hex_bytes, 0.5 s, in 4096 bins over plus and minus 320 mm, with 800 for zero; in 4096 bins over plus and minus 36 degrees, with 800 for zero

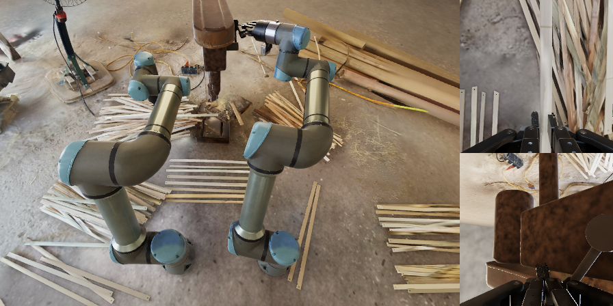R 44 494 982, -74 21 64, -65 -1 -76, 0. L -320 838 781, 0 100 0, -7 0 100, 13. Camera 1072, 2 83 55, 100 -3 0

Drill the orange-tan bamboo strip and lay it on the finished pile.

800803800800800800FFD8007FC7E38007FE991FFF
